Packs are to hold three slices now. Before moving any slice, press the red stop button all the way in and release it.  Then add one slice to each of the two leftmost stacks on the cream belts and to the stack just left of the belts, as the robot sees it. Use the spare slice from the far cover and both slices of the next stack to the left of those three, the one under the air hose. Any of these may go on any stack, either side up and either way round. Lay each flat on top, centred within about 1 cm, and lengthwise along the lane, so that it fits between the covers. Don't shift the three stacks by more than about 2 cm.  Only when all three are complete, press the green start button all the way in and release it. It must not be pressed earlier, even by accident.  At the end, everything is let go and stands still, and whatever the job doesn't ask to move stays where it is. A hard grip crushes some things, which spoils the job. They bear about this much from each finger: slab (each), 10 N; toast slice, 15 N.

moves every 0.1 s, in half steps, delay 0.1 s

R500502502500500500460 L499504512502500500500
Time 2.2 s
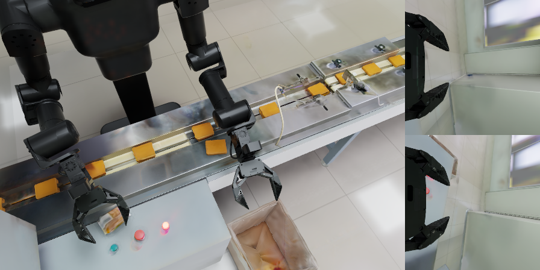C559 R433716286544555429415499447095e361680402 L549718307527524407404503472095e498683446

R500504502502500500460 L498506524504498502500
R500510506504500502460 L496518556508496503500
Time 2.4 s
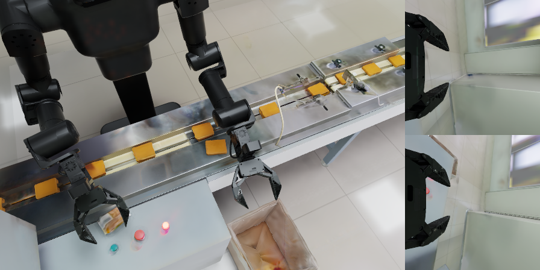C559 R433716286544555429415499447082e361680402 L548718308527525407404502472095e497683447

R501514508504500504460e483494485 L494524581512496505500e526488582
R503520512506500504460e479494481 L492538613517494507500e530478608
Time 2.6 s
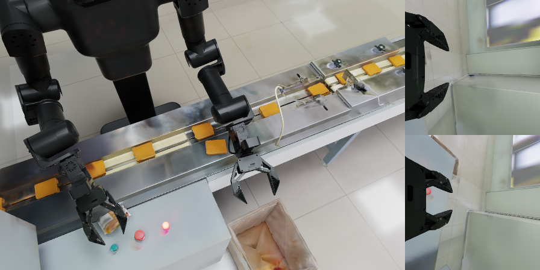C559 R433718287543557430415499447053e361679401 L548720315529528408405501470095e497683453

R499524512506498506460 L483542628520498505500
R499530516509498507465 L480548636523496508500
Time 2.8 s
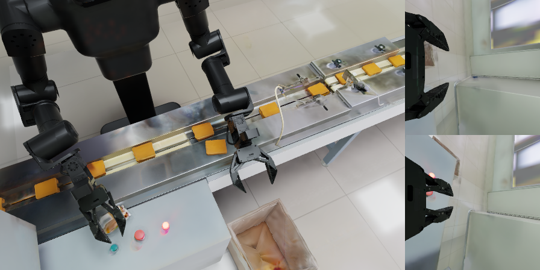C559 R433720288543559431415499447028e359679400 L547723326530534411405501469095e500680463

R501534520511500507480 L488542637521492509500
R504540522513500509493 L488542637521492509500
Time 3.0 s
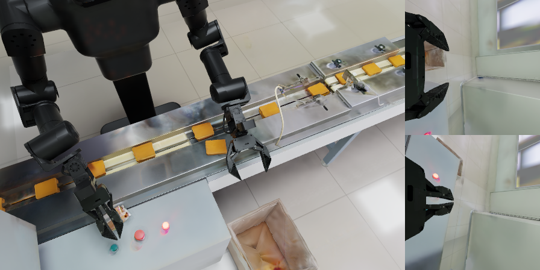C559 R433723290541562433415499447003e359679399 L546728339530542414406500467095e498677474

R506544526515500509500e501500480 L488544637521494509500e495448595
R508546528517498509500e500498478 L492540639521494507500e500442590
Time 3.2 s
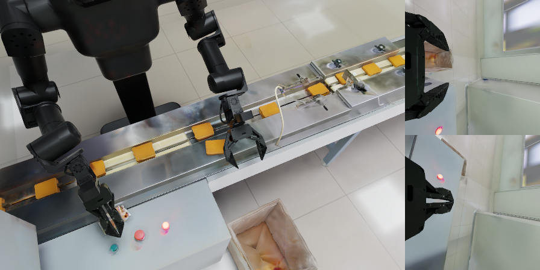C559 R433726292539566436415498447000e360679399 L544731350531547417406500465095e496675481

R500550528517498511500 L494540639523494506500
R502548528515500509500 L496540639521494509500
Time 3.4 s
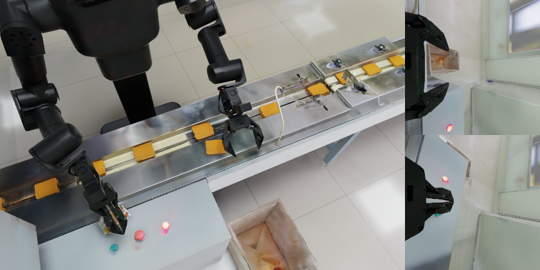C559 R434733296537572441416499446000e360679396 L543736367531555423407500462095e496667492

R508550529517500509500 L500538640519496507500
R508548529517498509500e512502477 L504536642516498505500
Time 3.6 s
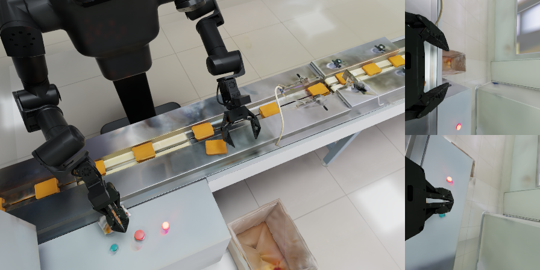C559 R433738299534577446416499446000e362680395 L543740380531561427408499460095e493662499

R508542526515498509500e508500475 L506534642516500505500
R499540520513498509500 L510536644516500505500
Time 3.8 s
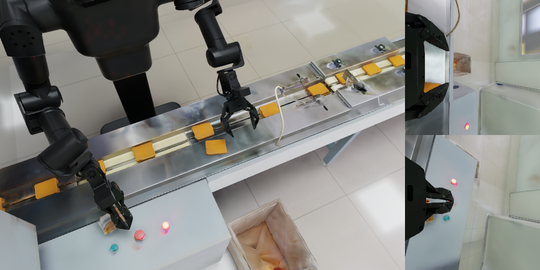C559 R435741302533580450416500446000e363680394 L543742390530564430408499460095e492657504

R501536520511500507500 L512536643517500507500
R503530518510500505500 L514536643517500507500
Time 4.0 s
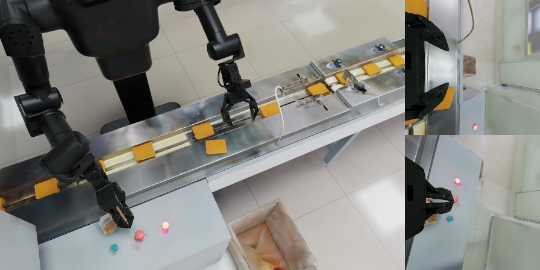C559 R434747304529584454416499445000e365680391 L544746408528570434408499461095e490649510

R505528518510500505500e505498480 L516532643516500505500
R505520512506500504500e496496478 L513528625514498503500
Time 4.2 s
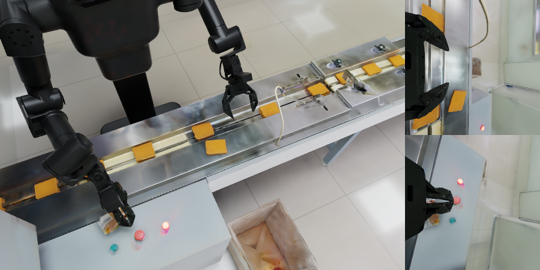C559 R435750307528586458416500445000e366680391 L545750422526574437408499461095e490643513

R498516506504498506500 L512524607512498503500
R496510504 L507516572508500503500e509474511
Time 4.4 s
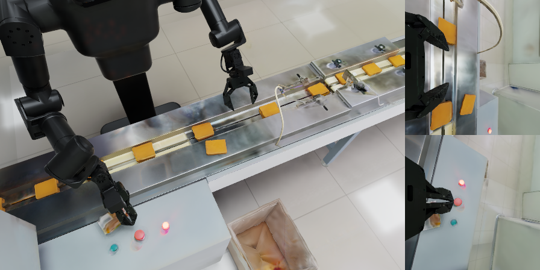C559 R435752308527588460416500445000e366680389 L546752433525577441408500461095e489639515

R500506502 L507510548e513482507
R500504502 L503504520
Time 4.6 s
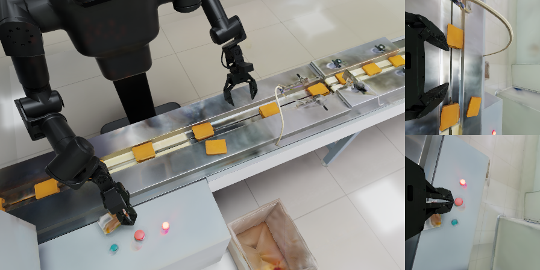C559 R435753308526588460417500445000e366680388 L547754440525578443408500460095e490637516

Re493496490 L499504510
Re493496490
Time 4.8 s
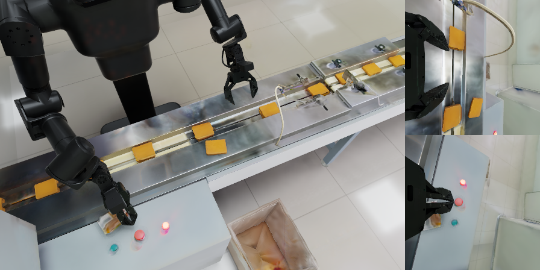C559 R435753308526588460417500445000e366680388 L548754442525579443408500460095e490636516

R496502496
hold
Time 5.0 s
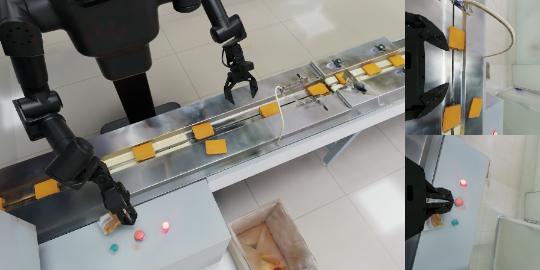C559 R435753308526588461417500445000e365679387 L548754442525578443408500460095e490636516

hold
hold
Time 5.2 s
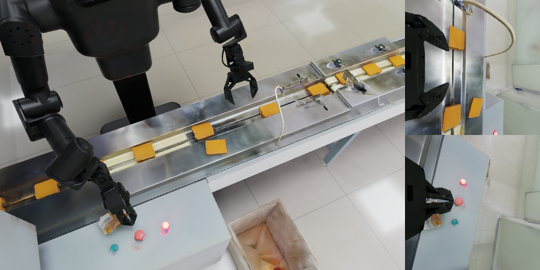C559 R435753308526588460417500445000e365679387 L548754442525578443408500460095e490636516

hold
hold
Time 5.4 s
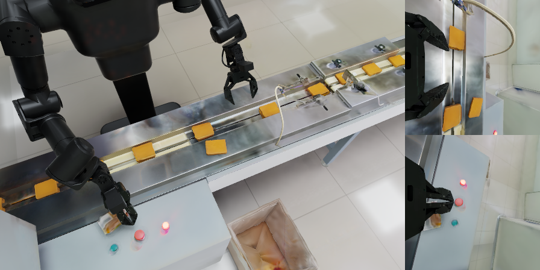C559 R435753308526588461417500445000e365679387 L547754442525578443408500460095e490636516

hold
hold
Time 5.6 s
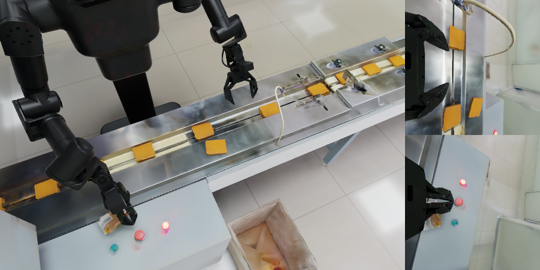C559 R435753308526588461417500445000e365679387 L547754442525578443408500460095e490636516

R505508492
R509518485
R516532473
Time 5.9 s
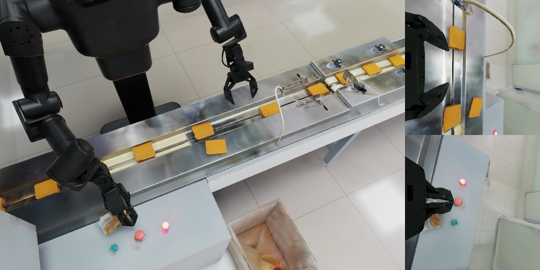C559 R435754307526588460417500445000e366679386 L547754442525578443408500460095e490636516

R524544464
R518536475
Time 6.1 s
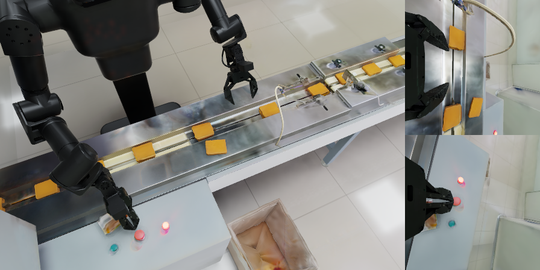C559 R437758304526588460417499445000e367679384 L547754442525578443408500460095e490636516

R513524489e504494476
R506522500e495494484
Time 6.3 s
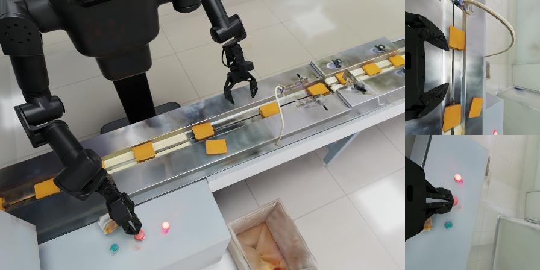C559 R439762302526588460417500445000e369678381 L547754442525578443408500460095e490636516

R494522500
R494522504
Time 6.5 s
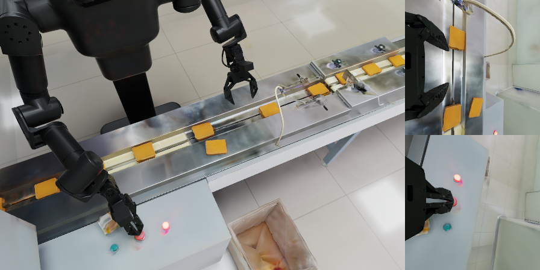C559 R439763301526588460417500445000e368678379 L547754442525578443408500460095e490636516

R495524508
R495516508
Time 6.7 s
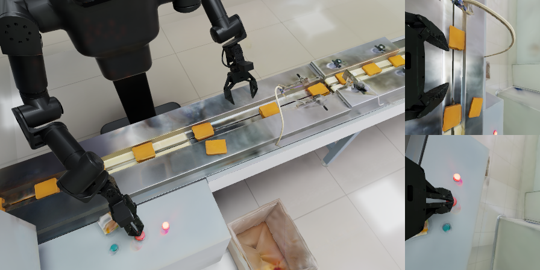C559 R439764301527588460417500445000e368678379 L547754442525578443408500460095e490636516

R493514513
R491514515
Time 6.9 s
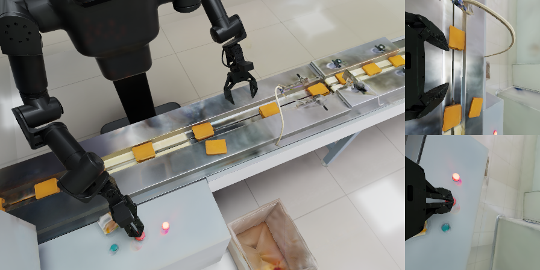C559 R440764301527587459416500445000e368678379 L547754442525578443408500460095e490636516

R491516515
R493514513
R491514513
R491514515
R491514515
R491518515
R491520517
R491520517
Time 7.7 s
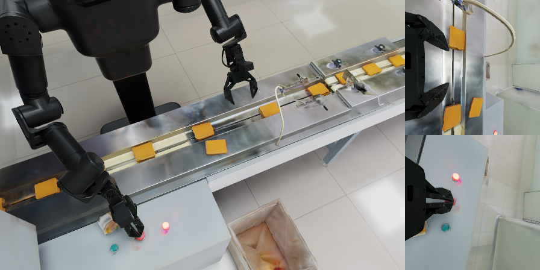C559 R440764300527587459416500445000e368678379 L547754442525578443408500460095e490636516

R489520517504500504500
R489520519506500504500
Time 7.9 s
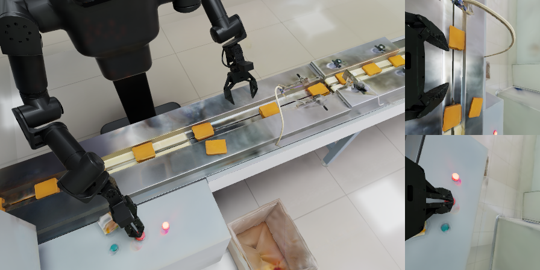C559 R440764300527587458416500445000e368678379 L547754442525578443408500460095e490636516

R489520519506500504500
R489518519504500504500
R489520519
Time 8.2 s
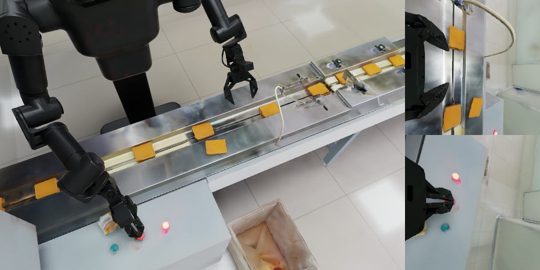C559 R440764300527587459416500445000e369678379 L547754442525578443408500460095e490636516

R489520519504500504500
R489520519506500504500
R489504519506500504500 L502502500
R487490519 L504502498
R495462520502498502540 L510504495498500502500
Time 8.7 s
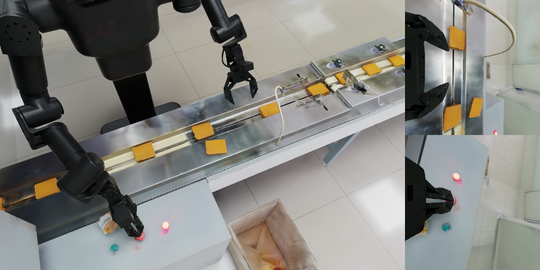C559 R439764301526588460416500445000e368678379 L547754442525579443408500460095e490636516

R503436516500498500540 L514508495
R528448534498488494540 L524512496496498502500
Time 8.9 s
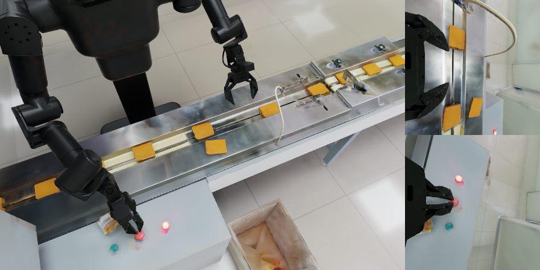C559 R439760304525589461417499445017e368678380 L548755442523579443408499461095e491637516

R550466553495476490540 L528512492494498502500
R569486593495464488540 L535516491494500502500
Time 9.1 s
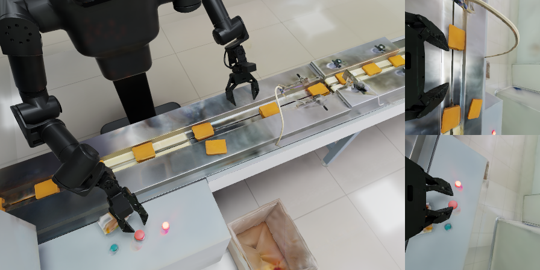C559 R441755305528587461418500442038e367678381 L549756441523578442408497460095e492638515

R584486606493460486533 L539518489492500503500
R591488620495456486519 L548520493490498505500
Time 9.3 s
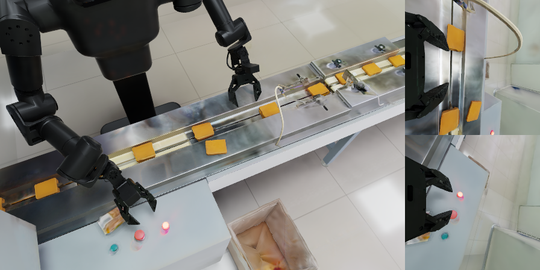C559 R451753316539585464428503430068e362678383 L553758440521577440408494461095e494642513

R593486620495454486508 L550520496490498505500
R591490618493456486500 L558518504
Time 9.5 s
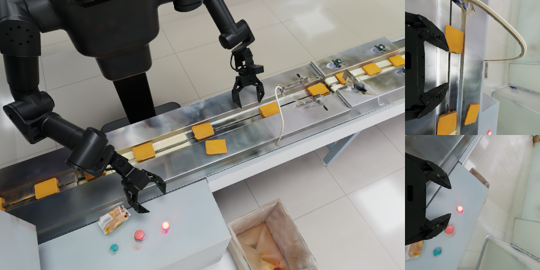C559 R460751328549582469441505420081e360677384 L557760440520575437409491461095e497645511

R592492616493456486500 L563516508
R593500618495458486500 L563510512
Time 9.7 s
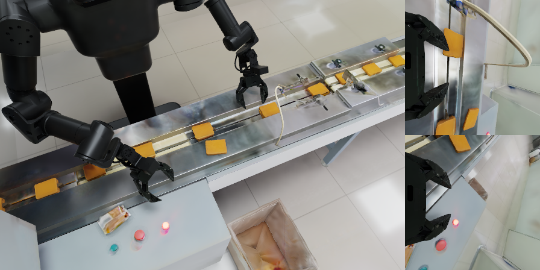C559 R467750336555579473451505413082e359677383 L561762441519574436409490461095e499648509

R592508614493464488500 L559506514
R592518616495466490500 L551504514
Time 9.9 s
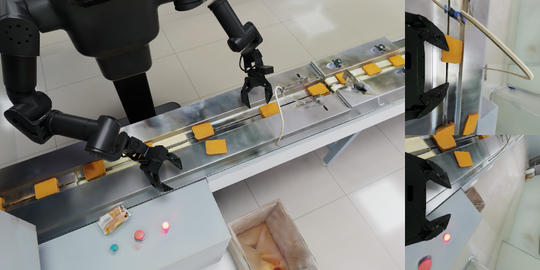C559 R479751351564575482467504406082e361677382 L568764442519574436409490461095e503650507

R599520621497464488500 L547502513
R596522615495464488500 L541502511
